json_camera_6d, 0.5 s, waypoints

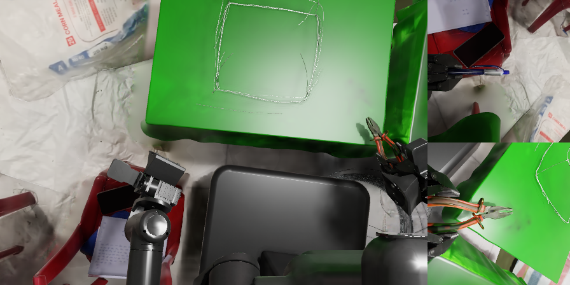R 490 28 1111, -22 -48 85, 88 -47 -3, 53. L -198 105 1161, -34 -6 94, 44 -89 10, 8. Camera 1165, 0 -6 -100
{"right": {"position": [0.490, 0.028, 1.111], "rotation": [-0.411, -0.742, -0.529, 0.884, -0.467, -0.032], "gripper": 0.053}, "left": {"position": [-0.198, 0.105, 1.161], "rotation": [-0.828, -0.450, -0.335, 0.443, -0.891, 0.102], "gripper": 0.008}}

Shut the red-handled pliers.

{"right": {"position": [0.525, 0.049, 1.120], "rotation": [-0.348, -0.791, -0.503, 0.920, -0.391, -0.022], "gripper": 0.013}, "left": {"position": [-0.164, 0.064, 1.112], "rotation": [-0.605, -0.697, -0.386, 0.715, -0.689, 0.123], "gripper": 0.000}}
